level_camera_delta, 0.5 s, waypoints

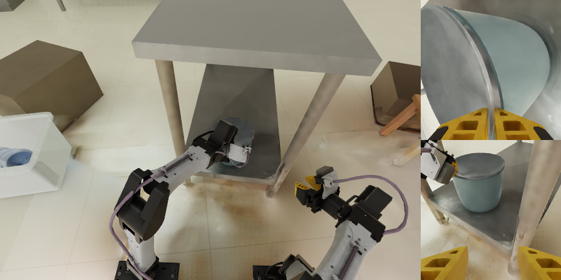R 301 619 312, -45 34 83, 88 2 47, 39. L 73 687 503, 32 73 61, -23 68 -70, 3. Camera 1036, 0 79 62, 100 0 0

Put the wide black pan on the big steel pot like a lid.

R500500500500500500501 L497501498499500501513
